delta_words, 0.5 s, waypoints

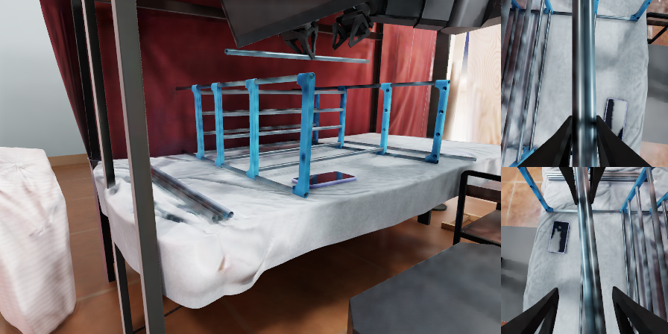R 281 -157 966, -47 81 -34, -59 0 81, 55. L 161 -116 878, 42 84 35, 64 0 -77, 23. Camera 210, 0 22 97, 100 1 0

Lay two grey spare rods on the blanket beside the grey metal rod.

R right 1 down 49 near 2 tipright 1 close 1 L right 19 down 3 away 7 tipnear 1 cw 3 tipleft 1 close 23
